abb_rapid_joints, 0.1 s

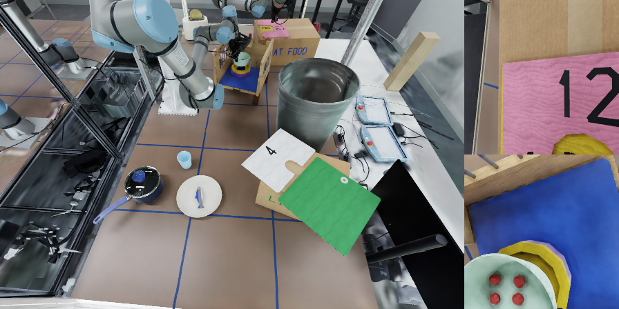R joints 20 -25 88 -98 99 108, 373 161 231, 11 19 -97, -50 -84 -22, 3. L joints -70 -119 -92 -58 258 -27, 628 643 286, -8 58 -81, 12 -80 -59, 30. Camera 413 -1126 991, -3 57 -82, 100 5 0
T_ROB_R: MoveAbsJ [20.4,-25.0,88.0,-98.4,99.5,108.4], vmax, fine, tool0;
T_ROB_R: g_MoveTo 3.0;
T_ROB_L: MoveAbsJ [-70.2,-119.2,-91.8,-58.0,258.1,-27.1], vmax, fine, tool0;
T_ROB_L: g_MoveTo 29.7;

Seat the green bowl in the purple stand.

T_ROB_R: MoveAbsJ [19.2,-29.0,88.6,-90.5,96.8,109.7], vmax, fine, tool0;
T_ROB_R: g_MoveTo 0.3;
